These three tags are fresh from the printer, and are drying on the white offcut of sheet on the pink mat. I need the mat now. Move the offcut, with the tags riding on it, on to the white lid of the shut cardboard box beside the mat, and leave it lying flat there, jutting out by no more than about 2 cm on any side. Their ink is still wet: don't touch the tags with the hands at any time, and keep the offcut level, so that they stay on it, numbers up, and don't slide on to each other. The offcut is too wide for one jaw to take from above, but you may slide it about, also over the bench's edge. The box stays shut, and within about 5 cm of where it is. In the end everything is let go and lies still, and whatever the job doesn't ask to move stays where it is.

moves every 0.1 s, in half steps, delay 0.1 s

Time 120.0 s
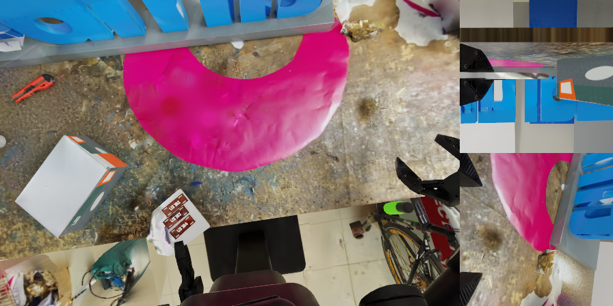C586 R598674259460558570587500550103e580652144 L446698187472499596502400500007e426631102

L398426516502476502494e448458495
L400420517502476500494e445456498
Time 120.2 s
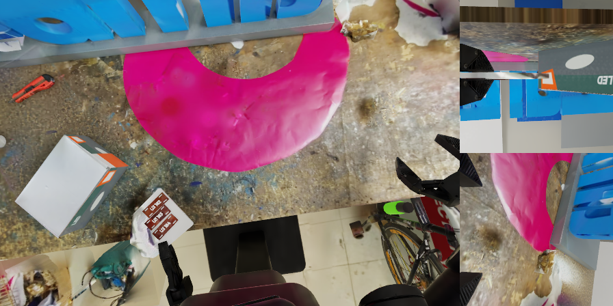C586 R598674259460558570587500550103e580652144 L433689189462498593503400500007e420626101

L409420518500478498494e445454502
L422426517500482498494e448458505
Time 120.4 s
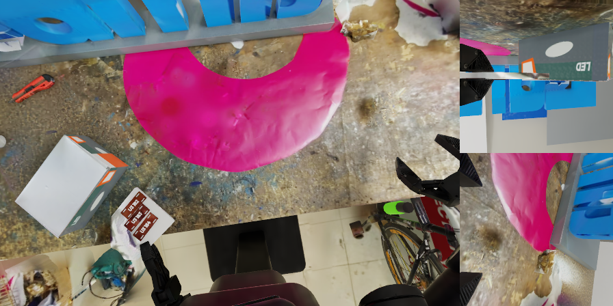C586 R598674259460558570587500550103e580652144 L426683190456498590503400499007e416623101

L438438515501486496494e456464506
L457452513499490496494e466470506
